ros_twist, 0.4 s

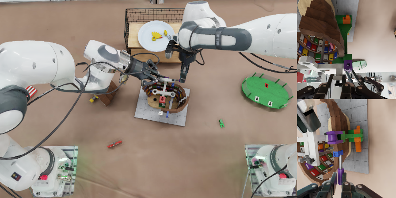R 367 -115 153, -45 5 -89, 86 -24 -45, 11. L 360 -6 184, -17 -84 -52, 98 -20 0, 14. Camera -41 28 1065, 32 2 -95, -1 -100 -3

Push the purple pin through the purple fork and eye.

right_twist: {linear: {x: -0.001, y: 0.001, z: 0.000}, angular: {x: 0.01, y: -0.01, z: 0.00}}
right_gripper: {position: 0.000}
left_twist: {linear: {x: 0.000, y: 0.000, z: 0.000}, angular: {x: 0.00, y: 0.00, z: 0.00}}
left_gripper: {position: 0.000}
